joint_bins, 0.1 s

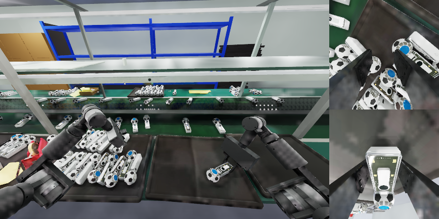R joints 151 -77 60 61 54 -113 -87, 507 -357 39, -12 27 -96, -91 -41 0, 42. L joints -139 -84 130 -88 -31 101 13, 623 260 137, 32 -17 -93, -82 -54 -19, 36. Torso joints 502. Base. Camera 138 -2 637, 87 0 -49, -1 -100 -2

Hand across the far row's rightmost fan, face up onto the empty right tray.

128 128 128 127 127 129 127 0 126 125 123 140 135 126 109 105 128 128 128 128
